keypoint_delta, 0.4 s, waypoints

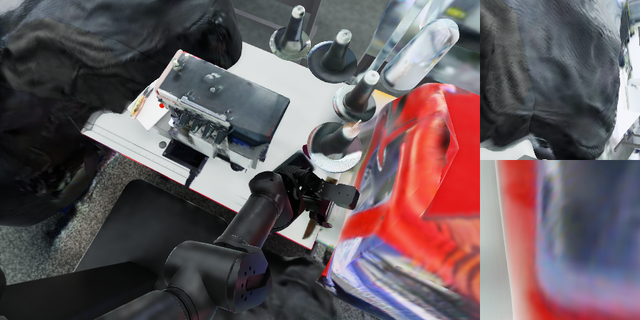R 274 777 79, 64 70 -32, -45 0 -89, 80. L -549 476 425, 52 57 63, 76 2 -65, 107. Camera 783, 0 96 29, 100 0 0

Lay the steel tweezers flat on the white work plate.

R500496500496502491503500505
